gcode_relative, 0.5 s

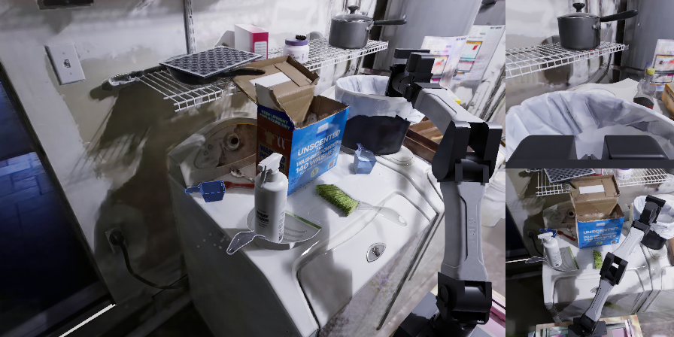R 504 -440 275, 75 -65 -11, -65 -76 0, 2. Camera 17 535 610, 65 -50 -57, -61 -79 1

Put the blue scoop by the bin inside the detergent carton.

G91 G1 X0.3 Y0.2 Z0.0 A0.1 B-0.3 C-0.2 S17.2
